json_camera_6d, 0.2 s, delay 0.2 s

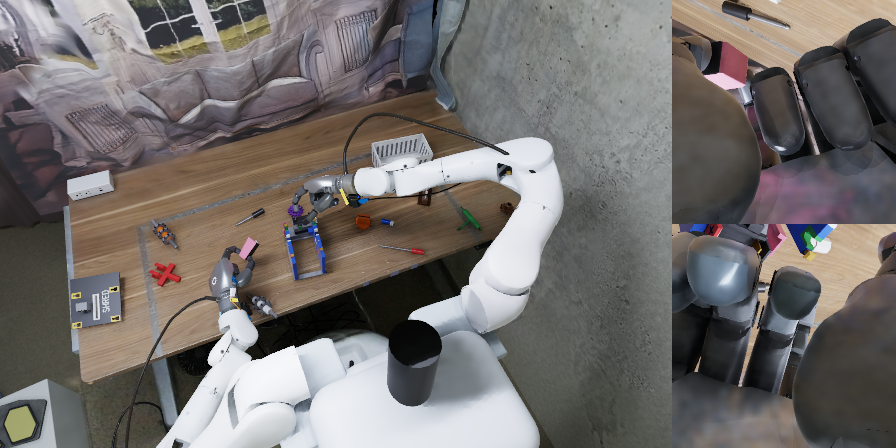R -93 -23 1262, -40 80 45, 38 59 -72, 52, tips -55 -135 234, -54 -199 233, -8 -128 156, 13 -124 144, 20 -139 139. L -264 95 1286, 41 -27 87, -88 -38 30, 23, tips -51 156 224, -52 189 225, -16 144 139, 0 148 130, 17 150 127. Camera 1238, 0 -55 -83
{"right": {"position": [-0.093, -0.023, 1.262], "rotation": [0.835, 0.114, 0.539, 0.382, 0.585, -0.715], "gripper": 0.052, "thumb": [-0.055, -0.135, 0.234], "index": [-0.054, -0.199, 0.233], "middle": [-0.008, -0.128, 0.156], "ring": [0.013, -0.124, 0.144], "little": [0.020, -0.139, 0.139]}, "left": {"position": [-0.264, 0.095, 1.286], "rotation": [-0.247, 0.887, 0.389, -0.877, -0.376, 0.300], "gripper": 0.023, "thumb": [-0.051, 0.156, 0.224], "index": [-0.052, 0.189, 0.225], "middle": [-0.016, 0.144, 0.139], "ring": [0.000, 0.148, 0.130], "little": [0.017, 0.150, 0.127]}}

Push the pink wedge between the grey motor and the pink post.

{"right": {"position": [-0.119, -0.018, 1.248], "rotation": [0.844, -0.103, 0.527, 0.470, 0.616, -0.632], "gripper": 0.054, "thumb": [-0.055, -0.135, 0.234], "index": [-0.054, -0.199, 0.233], "middle": [-0.008, -0.128, 0.156], "ring": [0.013, -0.124, 0.144], "little": [0.020, -0.139, 0.139]}, "left": {"position": [-0.234, 0.073, 1.267], "rotation": [-0.242, 0.828, 0.506, -0.829, -0.447, 0.335], "gripper": 0.000, "thumb": [-0.052, 0.155, 0.224], "index": [-0.052, 0.188, 0.225], "middle": [-0.016, 0.144, 0.139], "ring": [0.000, 0.148, 0.130], "little": [0.017, 0.150, 0.127]}}
